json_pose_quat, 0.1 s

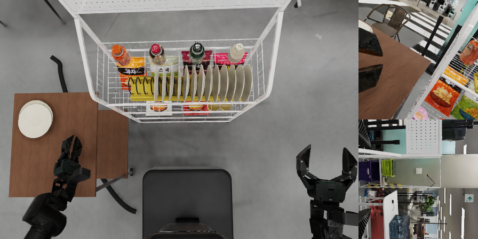R 319 -410 365, 100 -10 -1, -10 -100 0, 94. L 340 476 53, 88 6 -48, -38 -52 -76, 14. Camera 313 -10 1097, 10 3 -99, -1 -100 -4
{"right": {"position": [0.319, -0.410, 0.365], "rotation": [0.035, 0.708, -0.034, 0.704], "gripper": 0.094}, "left": {"position": [0.340, 0.476, 0.053], "rotation": [0.271, -0.758, 0.407, -0.432], "gripper": 0.014}}

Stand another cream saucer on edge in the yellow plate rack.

{"right": {"position": [0.319, -0.409, 0.365]}, "left": {"position": [0.318, 0.579, 0.067], "rotation": [0.372, -0.729, 0.464, -0.339], "gripper": 0.015}}
